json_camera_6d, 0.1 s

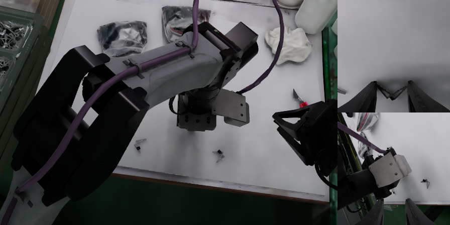R 183 18 623, -57 -24 79, 42 74 52, 21. L 46 12 766, -7 40 91, -5 91 -40, 31. Camera 720, 4 -41 -91
{"right": {"position": [0.183, 0.018, 0.623], "rotation": [0.710, -0.626, 0.321, 0.419, 0.743, 0.522], "gripper": 0.021}, "left": {"position": [0.046, 0.012, 0.766], "rotation": [0.997, 0.070, 0.045, -0.046, 0.915, -0.401], "gripper": 0.031}}

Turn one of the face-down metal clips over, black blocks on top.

{"right": {"position": [0.183, 0.018, 0.623], "rotation": [0.710, -0.627, 0.321, 0.419, 0.742, 0.523], "gripper": 0.020}, "left": {"position": [0.046, 0.010, 0.769], "rotation": [0.996, 0.076, 0.042, -0.053, 0.918, -0.393], "gripper": 0.026}}
